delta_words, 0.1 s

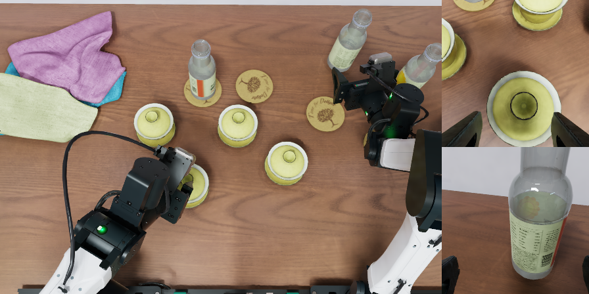R 320 810 484, -24 24 94, 97 2 24, 90. L -74 777 211, 33 74 58, 87 0 -50, 52. Camera 913, 2 94 34, 100 -2 0

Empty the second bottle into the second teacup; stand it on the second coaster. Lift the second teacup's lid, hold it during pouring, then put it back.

R right 13 up 12 away 4 tipaway 2 cw 4 open 1 L right 3 up 1 near 5 cw 1 open 1
